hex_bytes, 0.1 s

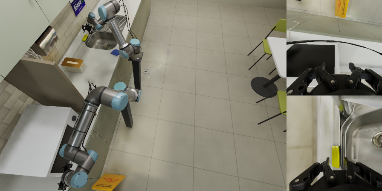R -751 1211 1614, -52 85 10, 83 53 -16, 58. L -541 1065 -15, -70 71 5, -7 1 -100, 88. Camera 1293, 0 87 49, 100 0 0

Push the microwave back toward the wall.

80080080080080080055F8008008007FD80580B000
